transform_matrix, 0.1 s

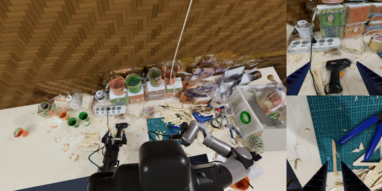R 252 -266 39, 1 3 -100, 100 -5 1, 30. L 335 210 104, 95 -15 -28, -15 -99 2, 103. Camera 53 30 1275, 42 -3 -91, -9 -100 -1
right matrix: 0.051 0.999 0.015 0.252 0.998 -0.051 0.026 -0.266 0.026 0.013 -1.000 0.039; gripper: 0.030
left matrix: 0.281 -0.152 0.948 0.335 -0.029 -0.988 -0.150 0.210 0.959 0.015 -0.282 0.104; gripper: 0.103

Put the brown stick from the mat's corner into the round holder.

right matrix: 0.014 1.000 -0.006 0.253 1.000 -0.014 0.004 -0.267 0.004 -0.006 -1.000 0.035; gripper: 0.029
